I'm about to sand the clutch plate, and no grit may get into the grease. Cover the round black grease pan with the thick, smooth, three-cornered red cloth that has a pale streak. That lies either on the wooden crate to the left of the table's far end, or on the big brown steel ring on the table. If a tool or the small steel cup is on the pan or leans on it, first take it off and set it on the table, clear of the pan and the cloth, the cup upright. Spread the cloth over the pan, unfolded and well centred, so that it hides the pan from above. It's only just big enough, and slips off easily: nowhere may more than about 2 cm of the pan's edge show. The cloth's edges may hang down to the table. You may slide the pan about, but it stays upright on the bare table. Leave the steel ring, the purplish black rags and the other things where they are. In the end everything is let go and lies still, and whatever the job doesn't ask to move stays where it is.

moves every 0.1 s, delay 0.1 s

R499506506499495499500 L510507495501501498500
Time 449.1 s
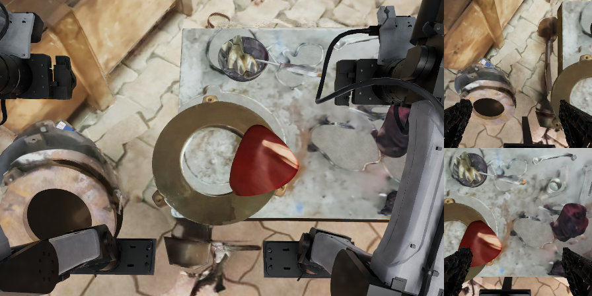C569 R559625328500588547600501500094 L417628332500587549600502498094

R498513513498490497500 L520515491501501496500
R497520520498486496493 L530521486502501494492
R496523525498483495493 L536516485506501493492
R494521527499481495500 L535512486508500493500
R494519528500479495495 L534512488508499492495
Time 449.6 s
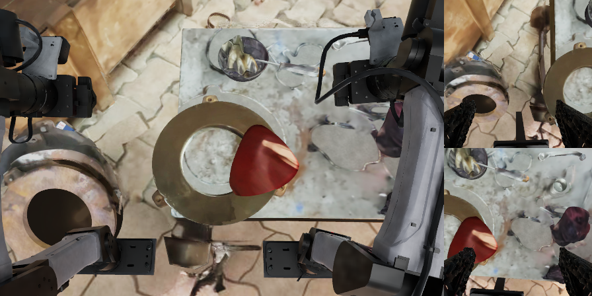C569 R559632333498591542599497512088 L428638325506589546600496494087

R493519528500479495495 L534514490508498492495
R492520528500479496500 L534516490507498491500
R491521528500478496495 L534515490507498491494
R491521527500478496495 L533514491507497491494
R491522527499478496500 L533515492507497491500
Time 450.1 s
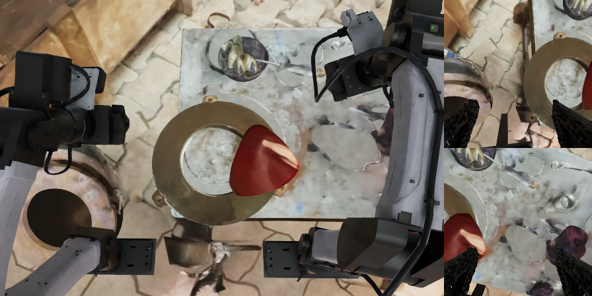C569 R558641342495592538594491534079 L443648319516587547599487490077

R490522526499478496495 L532516491507496491495
R490522526499478497495 L532515492507496490495
R490520526499479497500 L532514492508496490500
R491519526500479497495 L532514493508495489494
R490518527500478497495 L533514494507495489494
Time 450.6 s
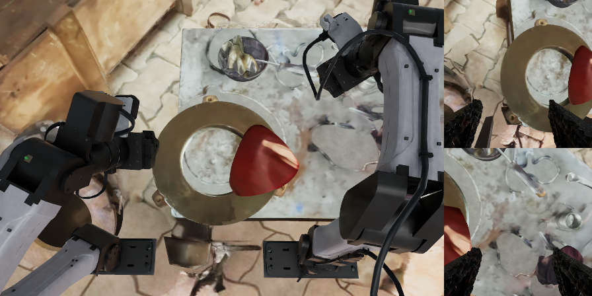C569 R556651351492595530583489555073 L457659312525584549597480486069

R491515529501478496500 L533514495507495489500
R490513530502478496495 L534513495507494489495
R490514529501478497495 L534513495507494488495
R491515528500479497500 L534512495508494487500
R491516528500479497495 L534512496508494487494
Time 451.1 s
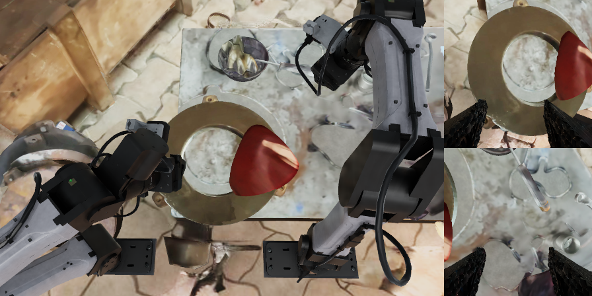C569 R555660360490596525567487574066 L470670305532581549595473483062

R491517526500479496495 L535512496507494486494
R491518525499478496500 L537511497507494486500
R491518525499478496495 L538513497506494487495
R492519526498479496495 L539514495506495487495
R493519522498480496500 L537513496506495487500
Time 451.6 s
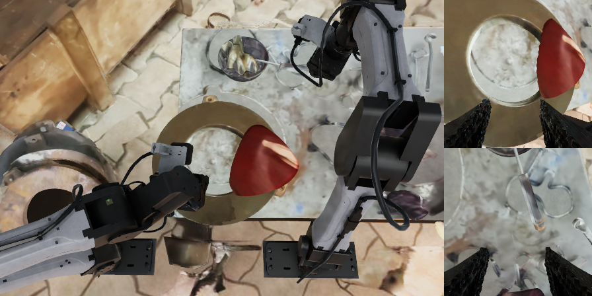C569 R553667369490597522549486586059 L483678300539576552592466481053

R494513514498485497500 L526505500505495488500
R494514512497485496495 L524499502505495488500
R495514513497485496495 L522498502505495489500
R494516514496485496500 L520502499504497491500
R494517509495486496500 L516504499503497493500
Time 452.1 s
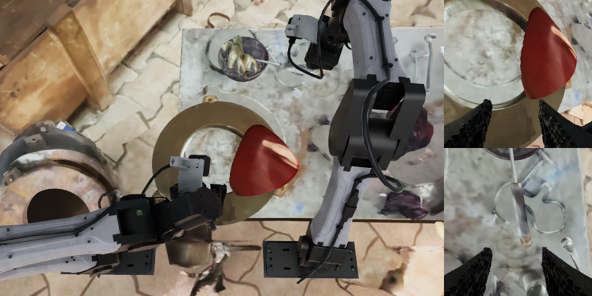C569 R551673379490597521530483594053 L493685297544571554589459480052

R495513502495489497500 L512500502503497493500
R495510499494490498500 L508497503503497494500
R495509498494492498500 L504496503503497496500
R495510499494492498500 L503496502502498497500
R494513496493492498500 L502497502502498498500
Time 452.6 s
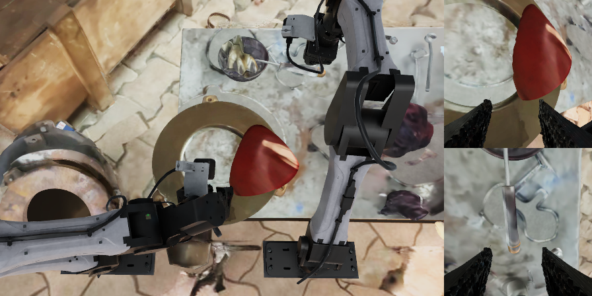C569 R551676383492598520520482596053 L495685297547569556588456481052

R494513495492492498500 L501497502502498498500
R495512496493493498500 L501498502
R495510494493494499500
R496508491493496499500
R496506490493497500500
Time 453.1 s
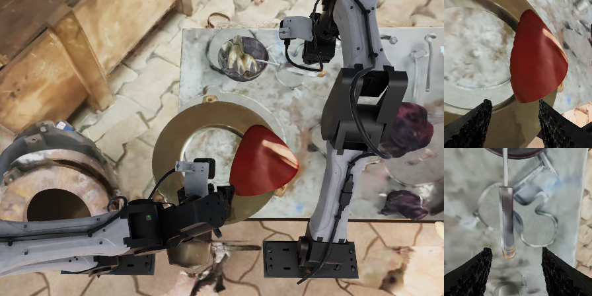C569 R550678385492598519514483597053 L496685297547567558587454482052

R495506490494498500500
R495506490494498500500
R495507490494498500500
R496507491494498500500
R498505493495499500500
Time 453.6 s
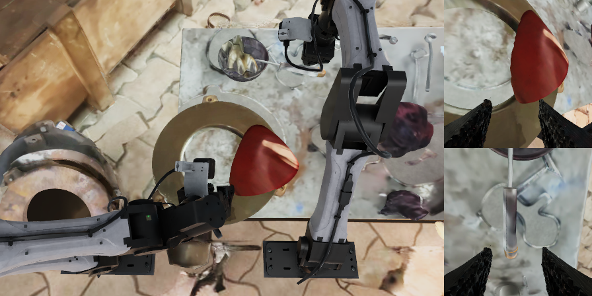C569 R549679383492599515512486598053 L496685297547567558587454482052

R499502496
R500499498
hold
hold
hold
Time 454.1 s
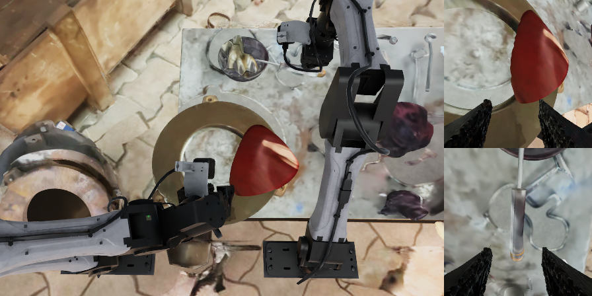C569 R549680382492599512512489599053 L496685297547567558587454482052

hold
R499510503501500500495 L506508504500501500495
R498521504501500500495 L512515509500501500495
R498521504 L511514509
R498526506 L512508510
R499524510 L513501510501502496500
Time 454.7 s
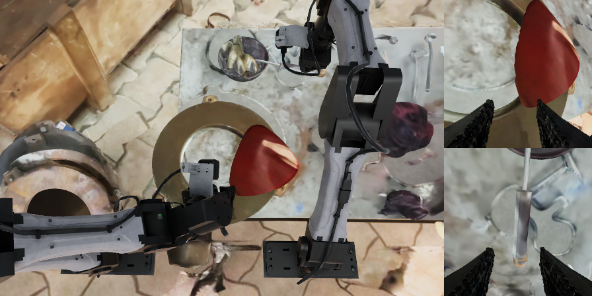C569 R549684381492599510512491599049 L497690298545568558589457483048

R499526510 L513502509501502497500
R499525509 L511504509
R499522508 L511503508
R500519507 L510502509
R500515506 L508499506
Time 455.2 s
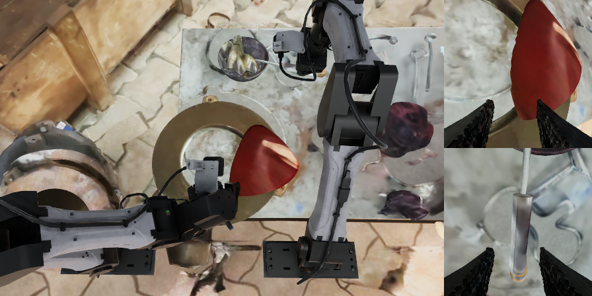C569 R548690383492599511511489599049 L500693301545568558588456483048

R500515506 L508498506
R500516505 L508499506
R499518505 L508502508
R499519504 L508502507
R499516504 L507500505
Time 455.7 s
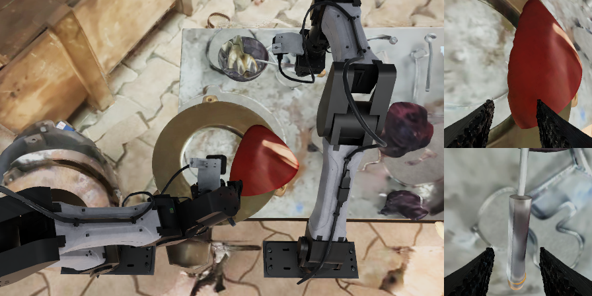C569 R548692383492599512511489599049 L502694303546566559587455483047

R500513503 L505500503
R500510503 L503500502
R501509503 L503500502
R500509503 L503500502
R501509502 L503500502
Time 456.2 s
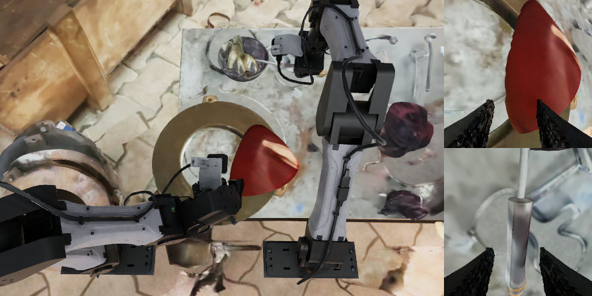C569 R548694384492599512511489599049 L502694303547566559587454482047

R500508502 L503500502
R500505502 L503499501
R500502502 L502499500
L502499500
hold
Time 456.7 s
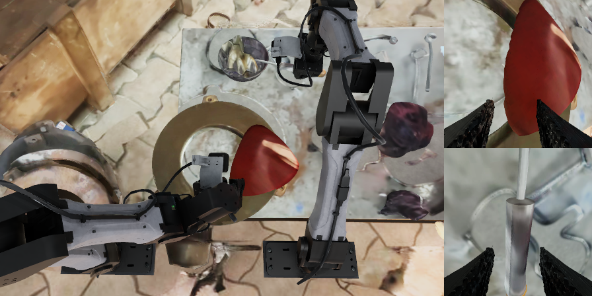C569 R548696384492599513511488599049 L503695304548566558587454481047

hold
hold
hold
hold
hold
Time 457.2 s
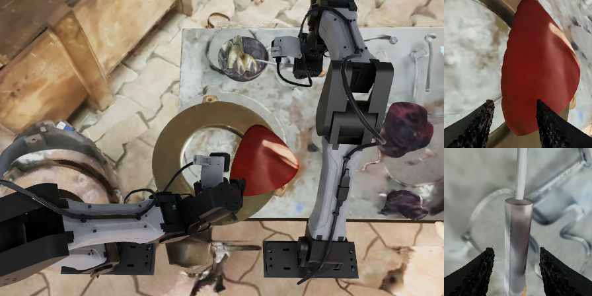C569 R548696384492599513512488599049 L503695304548567557587454481047

R500499500500500500460 L499499501500499500460
R500499500500500500460 L499499501500499500460
R500499501500500500471 L497502500499499501473
R500499500500500500487 L496504498499500501489
R500499501500500500488 L496503498499500501490
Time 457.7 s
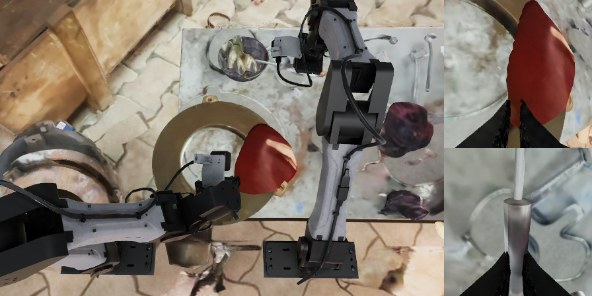C569 R548696384492599513512488599013 L504694304548566558587454481012

R500499500500500500488 L496503498499500501490
R504488498 L496497498501499505490
R507477495 L496491498503498510490
R510466493 L496481499506496516490
R512455491 L495473501509494520490
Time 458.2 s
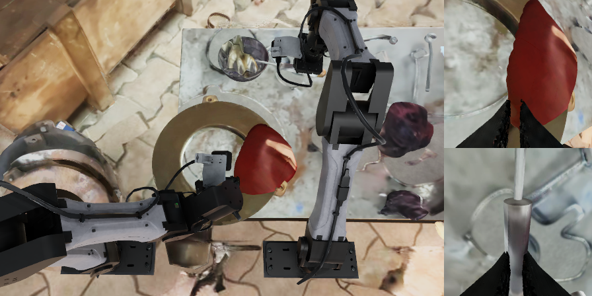C569 R548695384492599512512489599013 L504693304543569558590461481012

R511459493 L494470502510493519490
R510465493 L493473504510493517490
R508471494 L490481505510492515490
R506471496503499500490 L489485507509492513490
R506471498504499500490 L491487507509493509490
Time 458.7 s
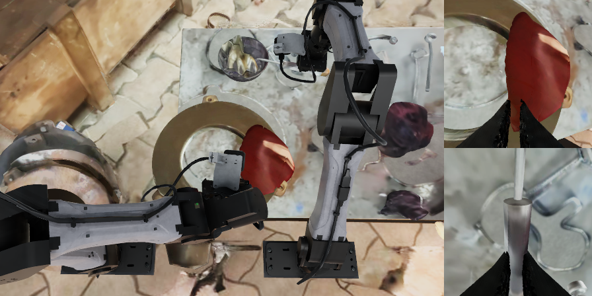C569 R549692382492599509513492599013 L503685303527573563596481481011

R506471499504499500490 L494484508509493507490
R505473500504499500490 L498482508509494506490
R503479501504499500490 L501479508510494505490
R501490499 L501478507510494505490
R499501498 L500481507509494503490
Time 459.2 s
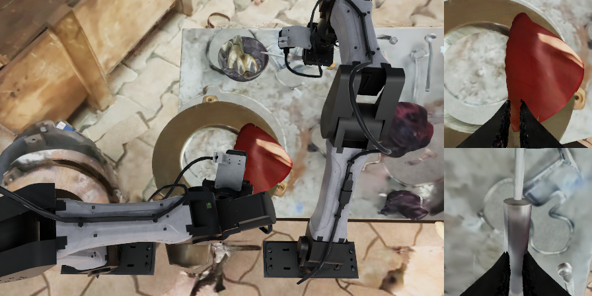C569 R551683383493599514512487598013 L502682303518573566598492483011

R499507498 L500484508509495501490
R499507499 L501486508508496499490
R499507499 L503487507508496498490
R499507499 L504487507508496497490
R499507499 L504487507508496497490
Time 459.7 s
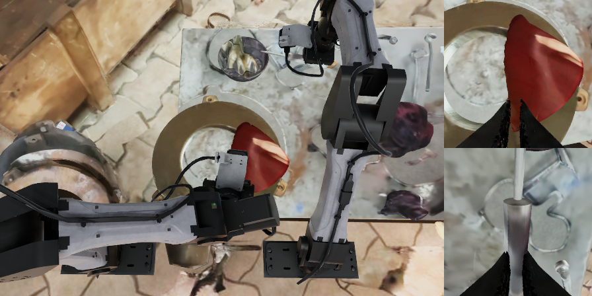C569 R551683382493599514511487598013 L501681303515573567599495484011

R499507499 L504487507507497497490
R499507499 L504489506506498498490
R499506499 L503492505504498498490
R499506500 L502496503
R499505500
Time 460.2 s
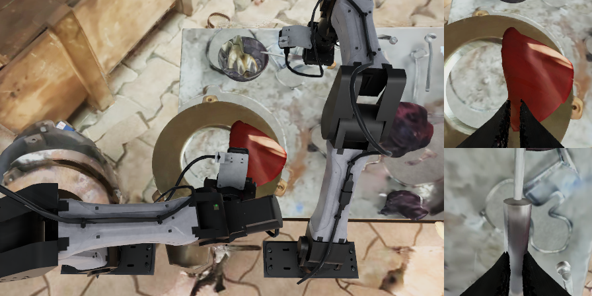C569 R551684382492599514511487599013 L502678305514568572599494487011

R500504501 L499502499
R500504501 L499502499
R500503501 L499503499
R500503501 L500502499
R500503501 L500502498
R500503501 L500502499
R500503501 L499502499
R500502501 L499502499
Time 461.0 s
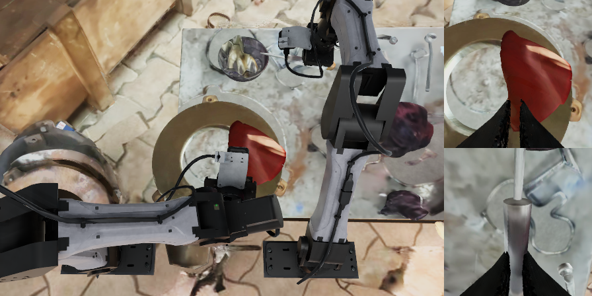C569 R551684382492599513511488599013 L502678305514568572599494487011

L500502499
R500499502 L500502499
R500499502 L499502499
L500502499
L500502499
L500502499
L500502499
L499502499
L500502499
R509499491499500498490 L500489503501504502490
R517499481498501495490 L501475506503506503490
R526500470496501493490 L502464509505509504490
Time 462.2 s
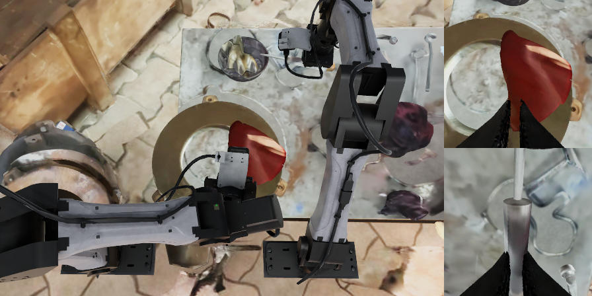C569 R551688380492599510512491599013 L502678305514568572599496485011

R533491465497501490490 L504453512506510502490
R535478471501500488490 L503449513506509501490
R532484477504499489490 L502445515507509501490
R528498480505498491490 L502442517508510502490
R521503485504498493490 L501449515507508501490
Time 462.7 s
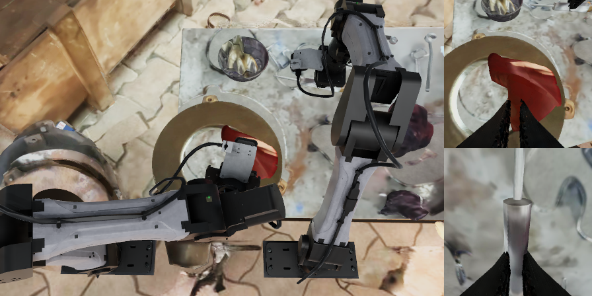C569 R560692368498600503514498599013 L503667308518566573597502474011

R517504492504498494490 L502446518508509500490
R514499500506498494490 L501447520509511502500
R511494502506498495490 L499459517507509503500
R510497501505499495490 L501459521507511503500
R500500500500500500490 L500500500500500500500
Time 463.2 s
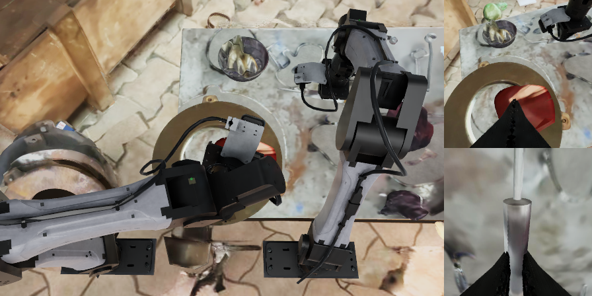C569 R564698364500600503512497599013 L505652315523561576593509465000

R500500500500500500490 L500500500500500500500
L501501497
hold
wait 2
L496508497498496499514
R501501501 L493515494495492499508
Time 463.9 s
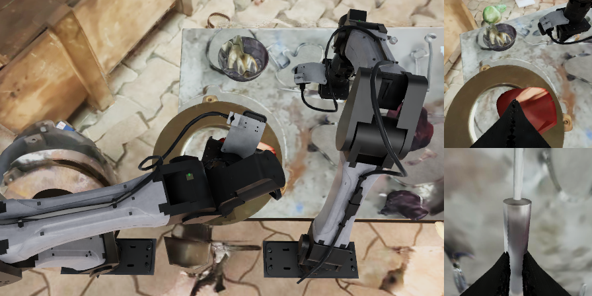C569 R564698364500600504512496599013 L505652315523560576593508465003

R500501501500500500534 L488526489491486498514
R501501501500500500534 L484535484489482498507
R500500501500500500525 L481538482487479498517
R500499500 L479539481487478497512
R500483499 L477541481486477497517
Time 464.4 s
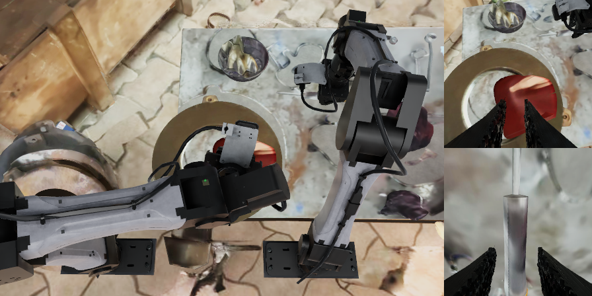C569 R564698364500600504512496599045 L502661311514567573598502480025

R500468499 L477542479485477497511
R500457494502503504500 L477544477484477497516
R500452485502506508500 L477544475483477498511
R500455476503511513500 L478539477484479498512
R499454475506514516500 L480534479486482499507
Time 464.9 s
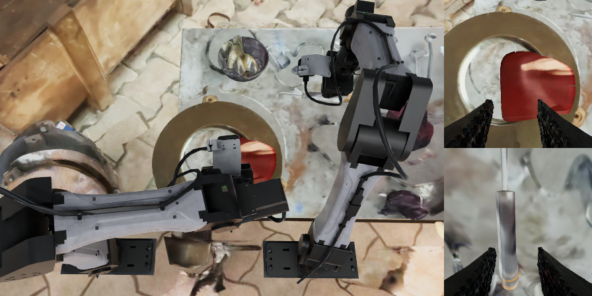C569 R565691366496600507515493599045 L496675305500577564600494507051

R496458475508516518500 L483524483489488500500
R492465472507516520500 L486516487492492502500
R491469474507516522500 L488510491494496503500
R491470478509517522500 L489508492496498504500
R492468481510517522500 L489507493496499505500
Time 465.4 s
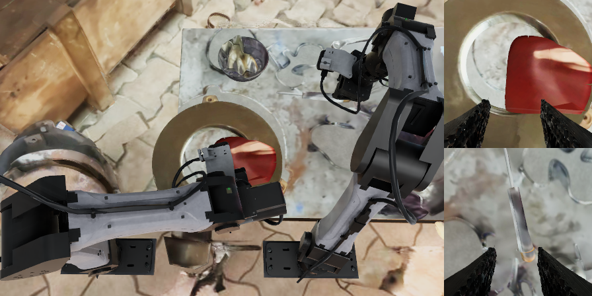C569 R567679358476595520539490592045 L494681302496582557597490520056

R492466483512517521500 L489507493496499505500
R492464486513517521500 L490506494497499505500
R492465486513517521500 L493505496498500504500
R493465487514517521500 L496503497
R493467488513516520500 L498501499
